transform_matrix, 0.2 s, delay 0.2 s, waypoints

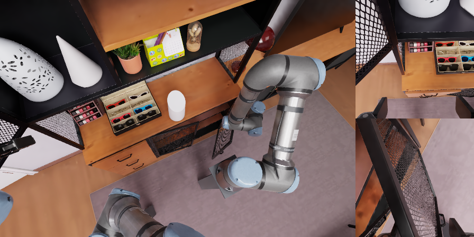R 278 -612 -531, 11 5 -99, -88 -46 -12, 63. L 377 352 129, 47 -4 -88, -3 -100 2, 87. Camera 53 -28 644, 35 -17 -92, -44 -90 0
right matrix: 0.467 -0.878 0.108 0.278 -0.884 -0.464 0.054 -0.612 0.002 -0.120 -0.993 -0.531; gripper: 0.063
left matrix: 0.883 -0.032 0.468 0.377 -0.017 -0.999 -0.037 0.352 0.468 0.025 -0.883 0.129; gripper: 0.087

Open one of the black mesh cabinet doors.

right matrix: 0.530 -0.843 0.096 0.269 -0.848 -0.527 0.054 -0.647 0.005 -0.110 -0.994 -0.531
